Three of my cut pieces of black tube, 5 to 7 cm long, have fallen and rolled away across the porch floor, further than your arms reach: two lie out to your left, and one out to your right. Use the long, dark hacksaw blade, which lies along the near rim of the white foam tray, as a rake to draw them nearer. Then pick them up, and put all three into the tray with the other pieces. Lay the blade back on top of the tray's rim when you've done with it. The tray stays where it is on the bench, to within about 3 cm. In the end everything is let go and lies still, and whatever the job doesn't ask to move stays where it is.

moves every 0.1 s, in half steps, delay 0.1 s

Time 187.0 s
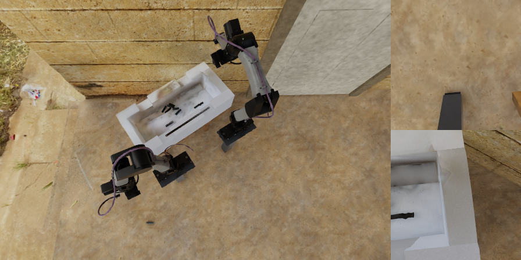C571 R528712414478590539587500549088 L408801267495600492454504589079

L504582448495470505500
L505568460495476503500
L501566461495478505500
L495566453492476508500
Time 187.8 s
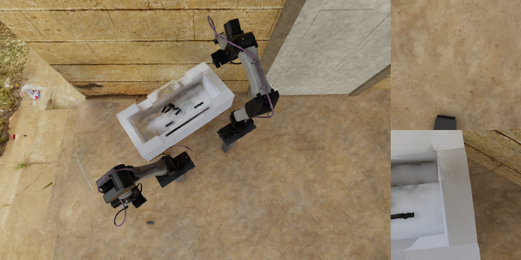C571 R528712414478590539587500549088 L410822254495599490434504575079

L504580448495470505500
L507566461495474503500
L509564463495474503500
L507568461495474503500
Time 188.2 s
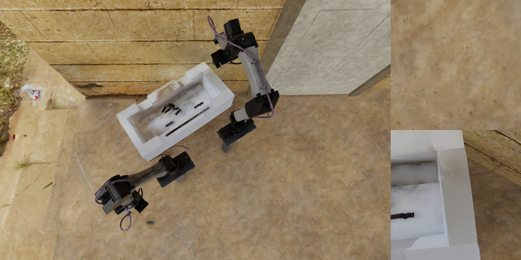C571 R528712414478590539587500549088 L410832247494599489425503566079

L513582454496470501500
L516568467496474499500
L518566469496474499500
L518570467496474499500
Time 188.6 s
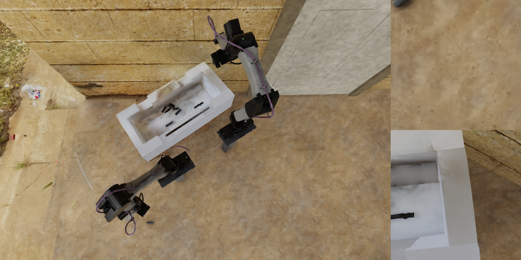C571 R528712414478590539587500549088 L410842240494599487417502556079

L520584460498470500500
L525570471498474500500
L526570475499474498500
L524574475499474498500
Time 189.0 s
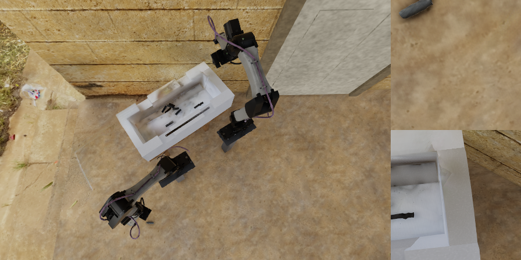C571 R528712414478590539587500549088 L411852233494599486411501545079

L522586466498470500500
L528572478500474498500
L531572481501474496500
L527576480501472496500
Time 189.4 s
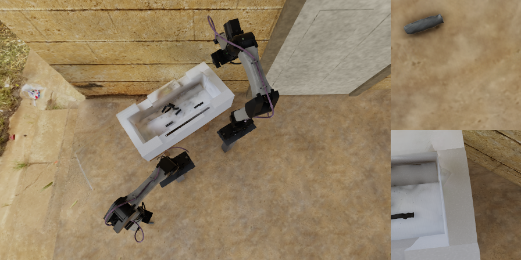C571 R528712414478590539587500549088 L411862226494599484406499534079

L526586475501470496500
L533574489503474495500
L539566501506476493500
L538560505506478493500
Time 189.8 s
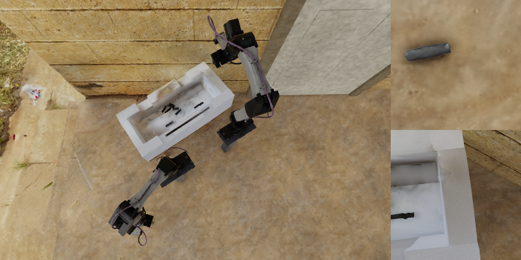C571 R528712414478590539587500549088 L411871219493598482403498523079

L534560504504480493500
L533554508504482493500
L534548514504486491500
L533544518504488491500
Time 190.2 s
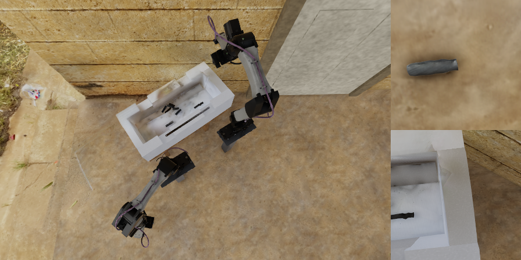C571 R528712414478590539587500549088 L411877215494598482401497516079

L533542518504488493500
L533540518504488493500
L535540519504488493500
L533540518504490493500
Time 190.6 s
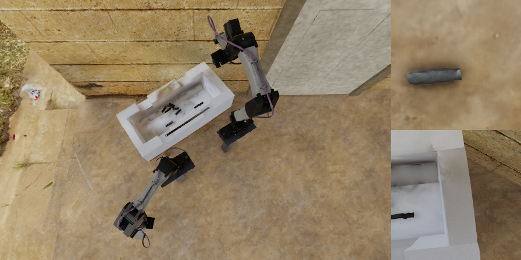C571 R528712414478590539587500549088 L412880214495598482401497512079

L530536522504492493500
L531530526504492493500
L530526528504494491500
L528524527504494493500
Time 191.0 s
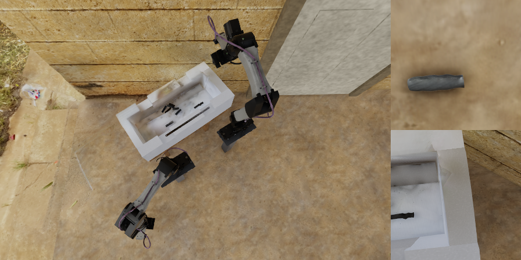C571 R528712414478590539587500549088 L412881213495598482401496510079

L528524527504496493500
L528524527504496493500
L525522523502496492500
L517514514
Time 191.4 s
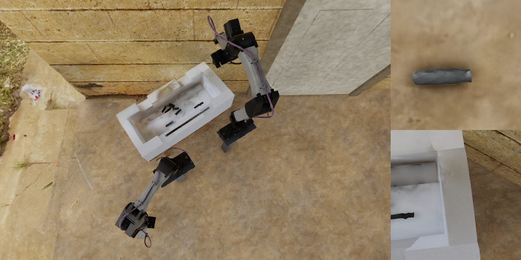C571 R528712414478590539587500549088 L415884216497599484400499509079

L507504504
hold
L497498497
L496498499
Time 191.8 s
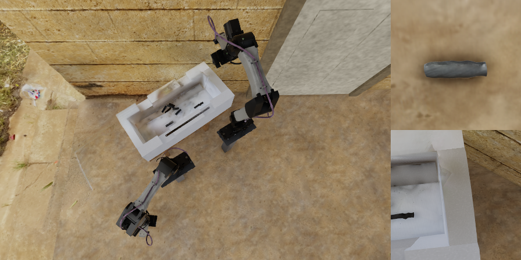C571 R528712414478590539587500549088 L416884216499599483400501507079

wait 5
L498524493
L496544489
L497556487
L506556501
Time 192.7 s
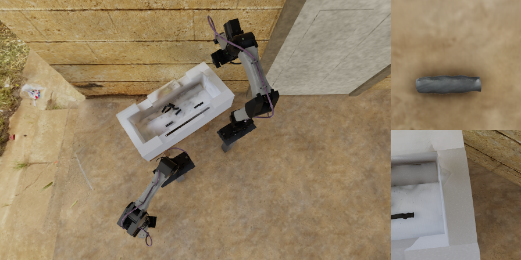C571 R528712414478590539587500549088 L414889213497598480400499507079

L511546507507500498500
L511538505507500498500
L510528502
L506522501
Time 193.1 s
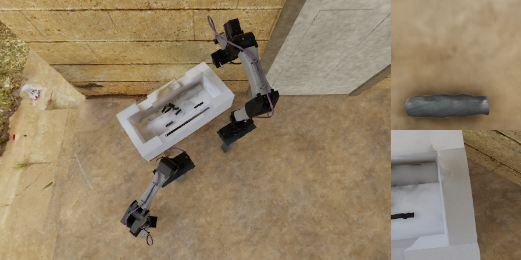C571 R528712414478590539587500549088 L415895213498598482400500507079

L505522503
L505524503
L507522506
L509520506
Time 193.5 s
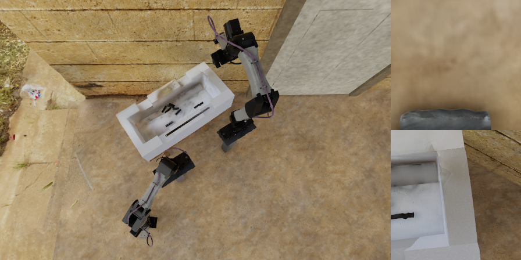C571 R528712414478590539587500549088 L414898212498598481400499507079

L509520506
L507514504502502499495
L507510506502502499495
L507506506504502499492
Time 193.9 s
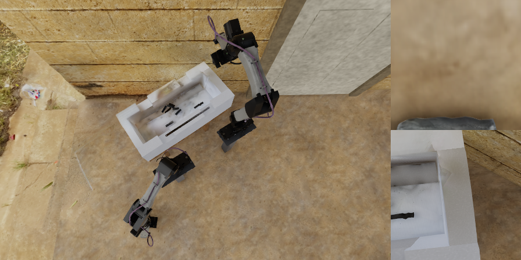C571 R528712414478590539587500549088 L414899212498598482400500506075

L507506506504502499492
L505506505502502499492
L505506503502502500492
L505506503502502500492
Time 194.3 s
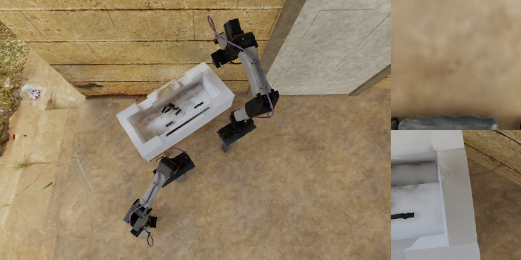C571 R528712414478590539587500549088 L415899213499598482400500507064

L503504503502502500492
L501504504502502500492
L497504503501502502492
L495504503500500502492
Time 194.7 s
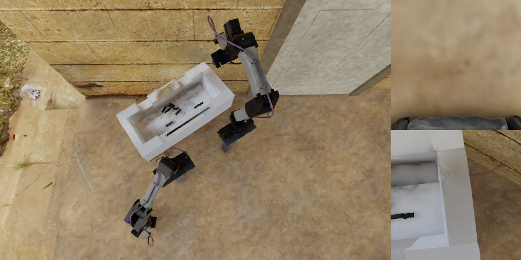C571 R528712414478590539587500549088 L416899212501599483400502507052

L495504503500500502492
L495502503501500504492
L495502503499500504495
L495502503499500504495
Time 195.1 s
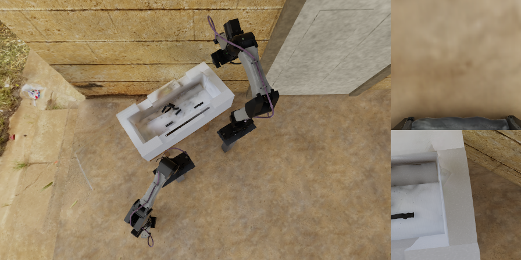C571 R528712414478590539587500549088 L416899212501599483400502507050

L495504503499500504506
L495504503
L495502503
L495502503
L495502503
L495502503
L495502503
L495502503
L495502503
L495502503
L495502503
L495502503
L495502503
L485468486
L474434469
L468396472501508502500
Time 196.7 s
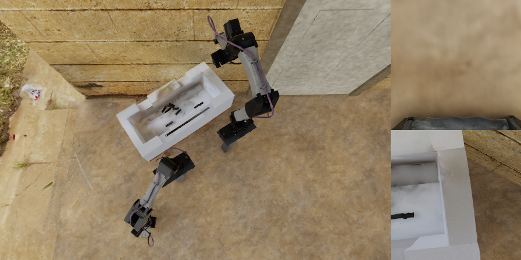C571 R528712414478590539587500549088 L417899215500599484400501508050

L454358460498514500500
L449376447491512502500
L455374473489524502500
L469376519492536498500
